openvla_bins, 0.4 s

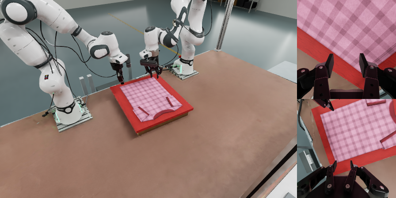R -188 -129 1233, 15 71 69, 14 67 -73, 53. L 46 -168 1297, 10 78 62, -90 -19 38, 49. Camera 878, 0 -76 -65

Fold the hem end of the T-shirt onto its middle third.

124 117 143 129 105 106 153 115 110 152 129 146 157 143
